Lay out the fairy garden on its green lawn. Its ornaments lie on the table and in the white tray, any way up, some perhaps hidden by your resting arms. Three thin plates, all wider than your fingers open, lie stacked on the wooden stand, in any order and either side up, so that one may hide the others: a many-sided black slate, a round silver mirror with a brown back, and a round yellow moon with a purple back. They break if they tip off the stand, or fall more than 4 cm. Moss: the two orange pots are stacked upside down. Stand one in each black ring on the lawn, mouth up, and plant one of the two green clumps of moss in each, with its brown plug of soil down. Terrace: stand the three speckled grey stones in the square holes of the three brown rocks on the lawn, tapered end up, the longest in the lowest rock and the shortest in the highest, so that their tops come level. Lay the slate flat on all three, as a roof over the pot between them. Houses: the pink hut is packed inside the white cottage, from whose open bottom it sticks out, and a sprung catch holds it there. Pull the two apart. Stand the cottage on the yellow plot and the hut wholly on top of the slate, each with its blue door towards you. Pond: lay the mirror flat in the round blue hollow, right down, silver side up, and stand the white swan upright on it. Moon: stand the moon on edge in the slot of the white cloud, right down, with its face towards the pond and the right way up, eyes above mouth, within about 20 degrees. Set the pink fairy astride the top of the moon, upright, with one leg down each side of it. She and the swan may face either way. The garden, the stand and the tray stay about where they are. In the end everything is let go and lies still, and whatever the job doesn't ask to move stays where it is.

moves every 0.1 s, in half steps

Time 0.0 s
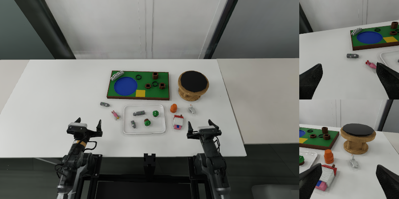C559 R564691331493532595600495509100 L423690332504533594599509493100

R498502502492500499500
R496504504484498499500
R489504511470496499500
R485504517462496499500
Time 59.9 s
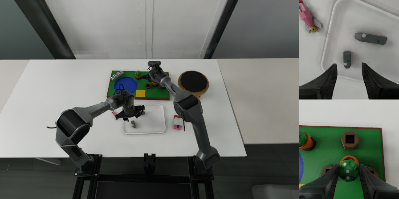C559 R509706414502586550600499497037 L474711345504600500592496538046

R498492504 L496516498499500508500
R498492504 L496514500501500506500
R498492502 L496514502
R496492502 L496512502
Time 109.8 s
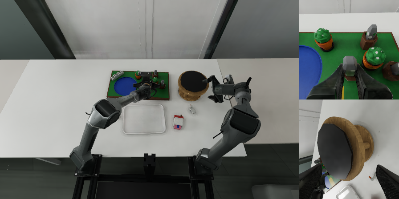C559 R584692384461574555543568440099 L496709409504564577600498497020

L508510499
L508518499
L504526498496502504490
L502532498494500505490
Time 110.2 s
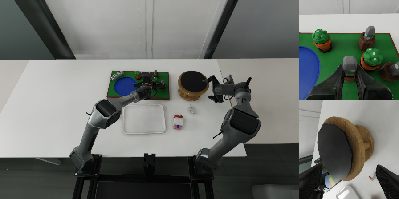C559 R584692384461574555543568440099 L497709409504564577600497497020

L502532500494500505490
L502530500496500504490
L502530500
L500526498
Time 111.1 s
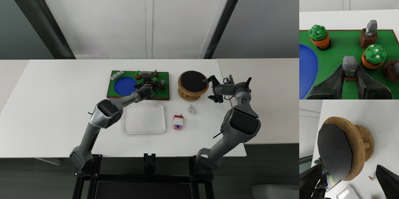C559 R584692384461574555543568440099 L497713410503565576600499497020

L500514498
L500508498
hold
hold
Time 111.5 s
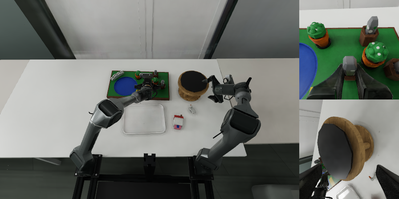C559 R584692384461574555543568440099 L497714409503565576600499497020

hold
R491518515 L500500500498500500514
R481536530 L500500500498500500514
R473552540 L500498498498500500510
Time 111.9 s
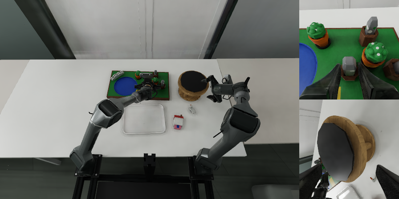C559 R582694386461573555542568440099 L497714409503565576600499497032

R472562545 L500498496
R477560536498500500500 L498486482
R480558528 L499474470
R487550517 L504464457497502492500
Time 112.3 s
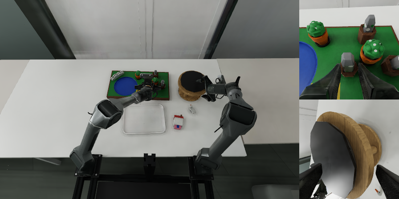C559 R578702392460573555542568440099 L498713407504566575600499495032

R493544511 L506460453497502486500
R494540503 L516468458492502475500
R494540499 L525476464489504465500
R487536491 L535484469486506457500
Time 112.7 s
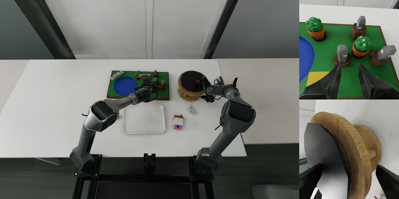C559 R578706393461573556542569441099 L501708400514568572599486493032

R481532486 L538486473484506453500
R472532474 L538486477484506449500
R461530465494496499500 L536484479486506449500
R454532458492494499500 L538482479488504451496
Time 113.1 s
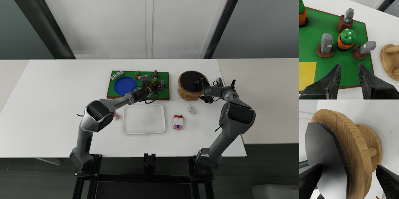C559 R576706392463572559540570441099 L508707396535567565591459493032

R450532454492492499500 L538480477488504451500
R450532452492492499500 L540480476490504449500
R450530452492492499500 L540478478489502447500
R456526456492492499500 L540476478490502449500
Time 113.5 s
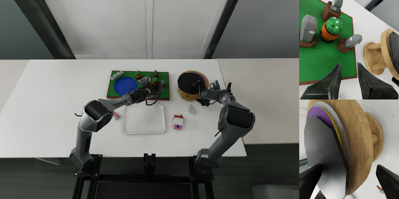C559 R570706387462572559540570441100 L515706392554560560577437494029

R462522461492492499500 L542474478489500447500
R473512468492494499500 L542476478489498447500
R480504476494494499500 L542478478491498447500
R488494481494496499500 L542482476493498448500
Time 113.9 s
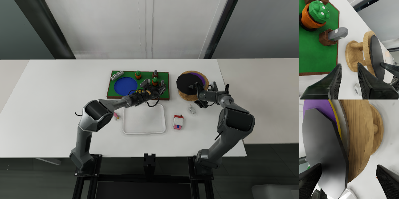C559 R567706384461573557541569440100 L522701389569545557555416499029

R493484485496496498500 L544488474494498450500
R500472478 L548490474496496450500
R508462473 L548488474498494450500
R516460471 L540488476500494456500
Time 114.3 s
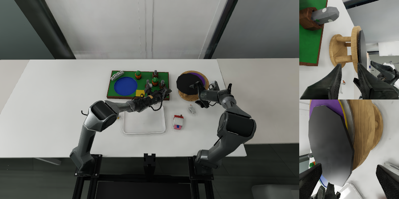C559 R567700380461573556542569440100 L530700384578526558530405503029

R519466470 L530488481503494464500
R518474472 L521490488504494472500
R514480475 L515492493502494476500
R509488483 L508496495503496486500
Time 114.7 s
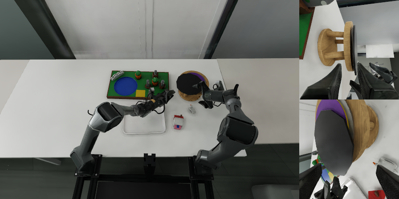C559 R570696377460573556541569440100 L534699382579514559515401503029

R507490487 L508496495503496486500
R507492487 L508494495503496486500
R507492487 L510494495505496484500
R507490487 L512492495504494482500
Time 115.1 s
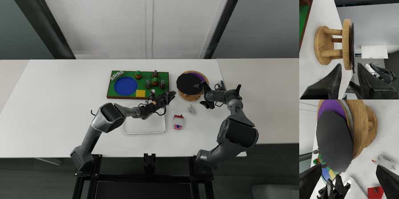C559 R571693375460573556542569440100 L536699380579507560507400503029

R509490487 L512490495504494482500
R509490487 L512488495504494482500
R507496489 L508488499505496488500
R503500494 L502490504503496492500
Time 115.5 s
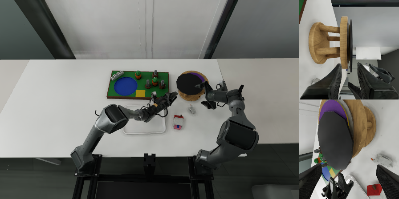C559 R572691374460573556542569440100 L539698379579501562500400502029

R502502496 L498492504
R502504496 L496492504
R502504498 L498494504
R502504498 L498494504
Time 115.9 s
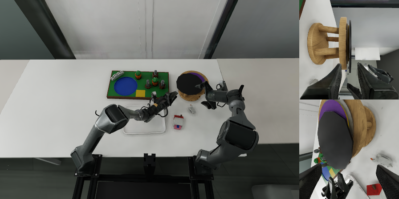C559 R572691373460573556542568440100 L538698379578500562498400502029

R502502498 L498496502
hold
hold
hold
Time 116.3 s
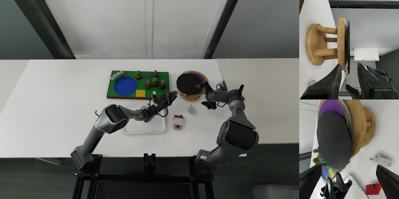C559 R572691373460573555542568440100 L538697379578499563498400501029

hold
L517500511500498502500
L530500521500494500500
L530502519
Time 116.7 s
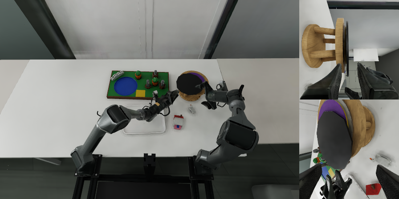C559 R572691373460573555542568440100 L541696381577497564497400499029

L526506518
L523508516498496504500
L524506518
L519506512
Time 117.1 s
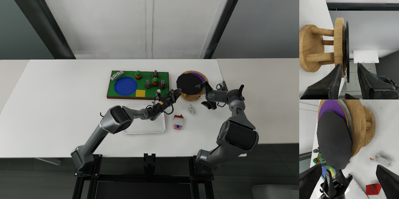C559 R572691373460573555542568440100 L545697384575497566497400499029

L515506511
L513506511
L513506511
L513504511
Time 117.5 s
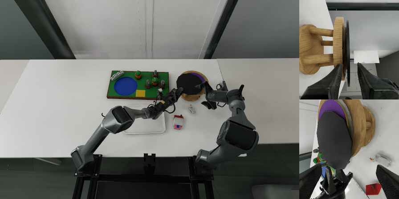C559 R572691373460573555542568440100 L548697386575497566497400499029

L513504511
L509504507
L503504506
L500506502
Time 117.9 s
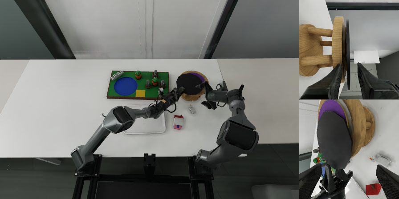C559 R572691373460573555542568440100 L549697387575498566497400499029

L500504502
L500504502
L500504502
hold
hold
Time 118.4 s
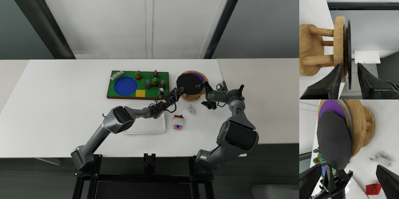C559 R572691373460573555542568440100 L549698387575499566498400500029

hold
hold
hold
L500500500500500500471
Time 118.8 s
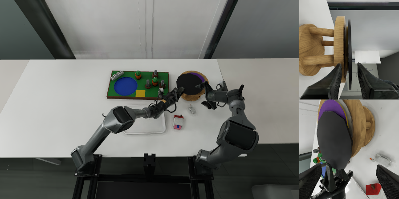C559 R572691373460573555542568440100 L549698387575499566498400500029

L500500500500500500471
L500500500500500500486
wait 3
L500498500
L500496500
L500486500500500498496
L500476500
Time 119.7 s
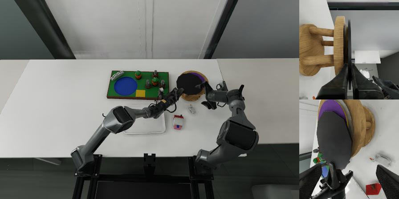C559 R572691373460573555542568440100 L549698387575499566498400500005

L494462503500498498496
L490446503
L465442511500490498496
L439442517500484498496
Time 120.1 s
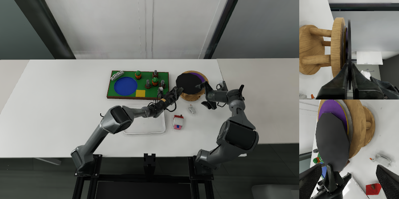C559 R572691373460573555542568440100 L547695387574503567501400503005

L418452527502480496496
L408464532502478496496
L406472532504476496496
L435468520505484494496
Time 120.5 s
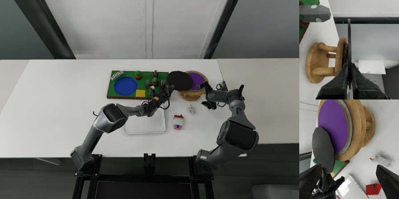C559 R572691373460573555542568440100 L533695391566507575503400506005

L437466520505484494496
L429470520505482494496
L416474525506478495496
L434472522506482495496
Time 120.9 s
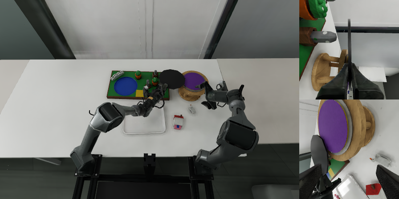C559 R572691373460573555542568440100 L523695394558507581502400507005

L432476522506482495496
L426478523506482495496
L416476523506480495496
L412482528504478498496
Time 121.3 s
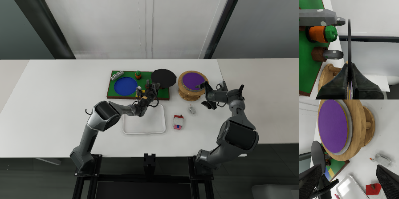C559 R572691373460573555542568440100 L511698397550510586503401510005

L412488528504478498496
L441484519506484497496
L467480511506492497496
L484478503506496497496
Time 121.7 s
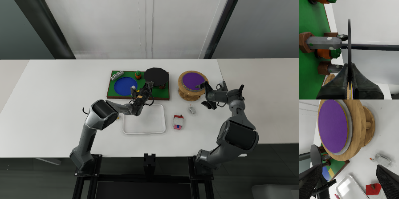C559 R572691373460573555542568440100 L503698400544511589503401510005

L492480499506498497496
L494478501506498495496
L494478501506498495496
L496480500506498495496
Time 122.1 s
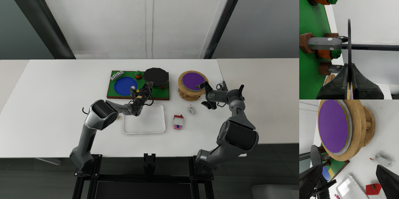C559 R572691373460573555542568440100 L502699400543511589504401510005

L496480500506500495496
L498484502
L498492502
hold
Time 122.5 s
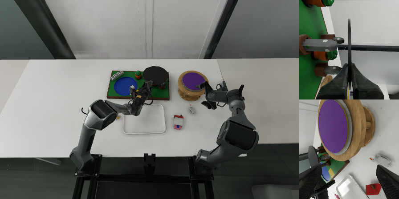C559 R572691373460573555542568440100 L501696401543508590501400508005

hold
hold
hold
hold
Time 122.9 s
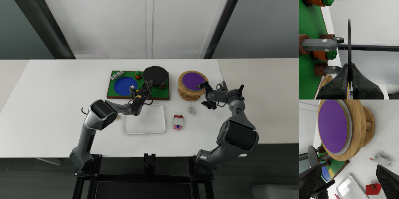C559 R572691373460573555542568440100 L502696401543508590501400508005

hold
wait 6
R522500520496502496500
R541500537495502494500
R541500535496502496500
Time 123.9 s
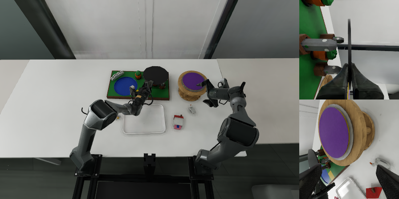C559 R576691377462575555543566439100 L502696401543508590501400508005

R541504529496500496500
R534504525494500499500
R532504525494500499500
R528504520
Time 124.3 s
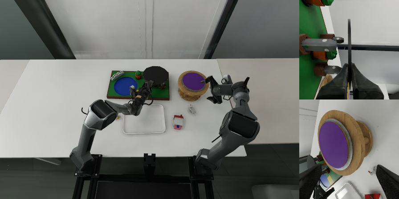C559 R582691382463576553544564438100 L502696401543508590501400508005

R521504516496500498500
R517504513
R515502511
R513502511498500498500
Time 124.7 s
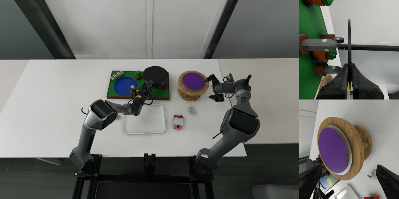C559 R584691384464577552545563437100 L502696401543508590501400508005

R513502511
R513504511
R511504507
R506504503
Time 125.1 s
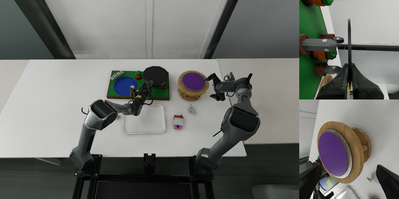C559 R586692386464578552545563437100 L502696401543508590501400508005

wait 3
L500504502
L500508504498498502496
L501512506
L503514506
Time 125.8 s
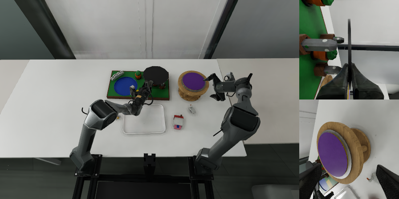C559 R587692386464578551545563436100 L502696401543508590501400508005

L503518506
L501516506
L500512504498498502496
L500508504
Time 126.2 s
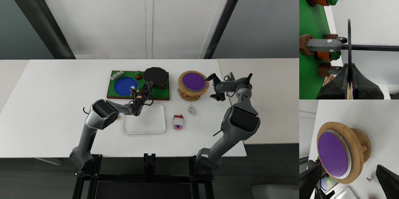C559 R587692386464578551545563436100 L502699401543509590502400509005

L498504504498498502515
L500502504498500502515
L498504504498500502525
L498506504498498502516
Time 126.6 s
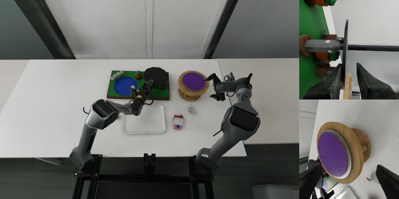C559 R587692386464578551545563436100 L502698402543508590502400508026

L498506500498500502522
L500508498496500502515
L497508488496500502507
L492506483
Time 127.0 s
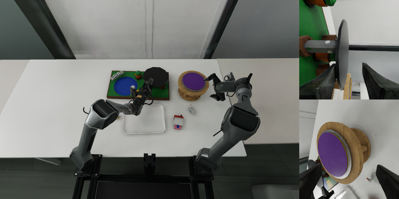C559 R587692386464578551545563436100 L502698402543509590503400508047

L487504471
L483500465
L487498465
L489496469
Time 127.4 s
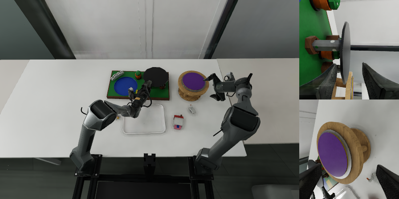C559 R587692386464578551545563436100 L499699397542510590504401509047

L492496473
L492496475
L492496475
L492496477
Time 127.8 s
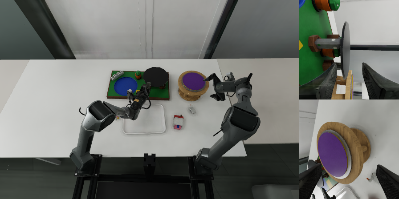C559 R587692386464578551545563436100 L498698394542510590504401509047

L492496479
L494498482
L497500488
L499500490
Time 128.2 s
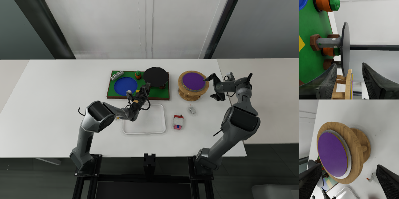C559 R587692386464578551545563436100 L497698393542510590504400509047

L499500492
L499500492
L497500492
L499500494
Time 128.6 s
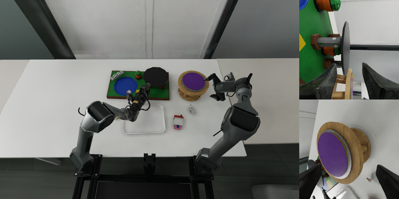C559 R587692386464578551545563436100 L497698392542510590504400509047

hold
hold
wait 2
R497510506 L504496498
R493520513 L508492495502502498500
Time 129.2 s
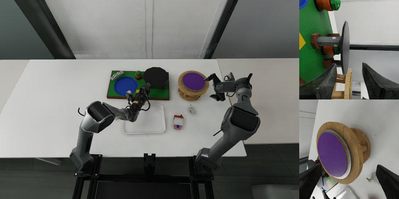C559 R587692386464578551545563436100 L497697392542510590503400509047

R486536525498500500500 L515488491502506498500
R479550534 L523484488502508498500
R477554538 L529484485502510498500
R477552538 L535486485504512498500
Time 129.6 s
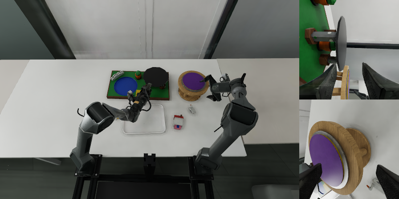C559 R584701390464579549545561435100 L500695390545508589501400508047

R483544530 L537490485502514498500
R486540519 L539488485504514498500
R489534511 L541486486504514498500
R490532505 L541486486504514498500
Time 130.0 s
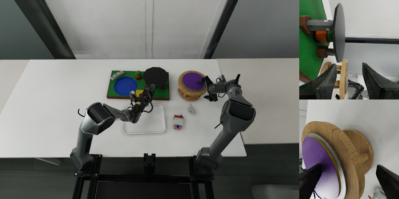C559 R583706393464579550546562436100 L505694387551506586500400507047

R490526501 L541486486504514498500
R488532495498500500500 L541490486504514498500
R479532484496496500500 L541492486502514500500
R472534474496494500500 L541496486502514500500
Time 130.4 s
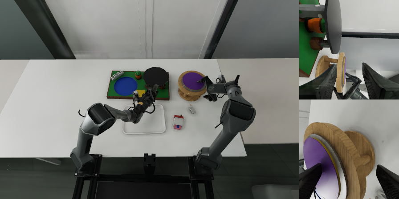C559 R582707394464577553545564437100 L510691385556504583499400505047

R461534465494490501500 L541502486502514500500
R450532456492486501500 L543506486502514500500
R444532451490482501500 L543510488500514502500
R439532447490480501500 L543512488500514502500
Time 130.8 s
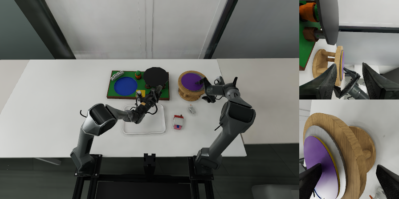C559 R579707391464577553546564439100 L516690383561502579498400504047

R439532447490480501500 L543514490500514502500
R439532445490480501500 L543518488500514502500
R443528449490482501500 L543520490500514502500
R447526450492484501500 L543522490500514502500
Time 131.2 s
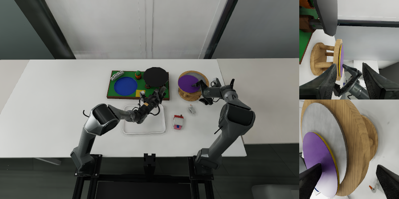C559 R573707387461577551550564441100 L521691381566500575497400503047

R456518458492486501500 L543522492500514502500
R465510465492488501500 L541520492500512504500
R473500472492490501500 L541520492500512504500
R480492476492492501500 L542522494500512504500
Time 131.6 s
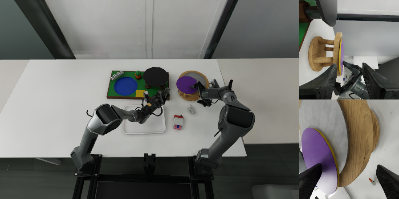C559 R570707383459578548552563442100 L527692380571499571497400502047

R490478475494494501500 L542526494500512504500
R498464476 L542528494500512504500
R508452475 L540528495500512504500
R516450477 L536526497500510504500
